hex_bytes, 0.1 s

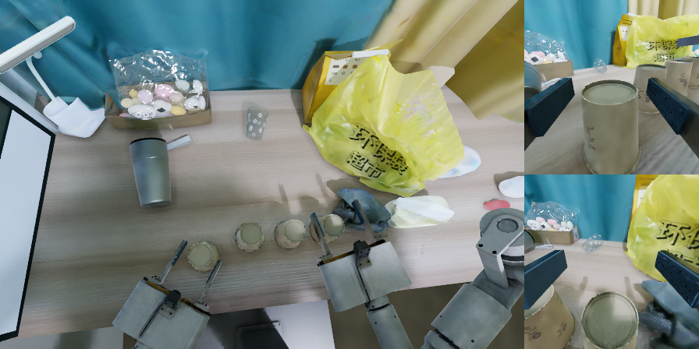R 220 581 110, -30 12 95, 95 0 31, 94. L -76 624 18, 46 2 89, 89 2 -46, 78. Camera 704, 9 94 32, 100 -10 0

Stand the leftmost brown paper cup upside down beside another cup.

80080080080080080001E8507FE8008008008002A8
